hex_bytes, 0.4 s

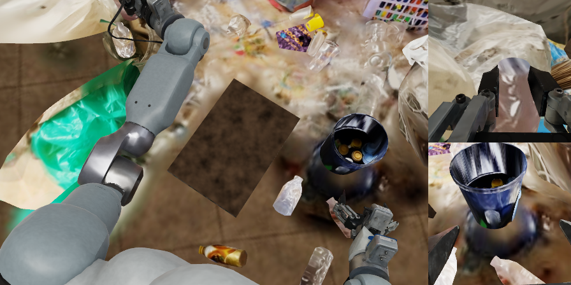R 374 963 148, 26 59 76, 95 -1 -32, 101. L -254 851 699, -65 22 72, 73 -6 68, 27. Camera 1189, 0 96 29, 100 0 0

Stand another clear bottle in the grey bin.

8008008008008008000005678288518EB8037F2FFF
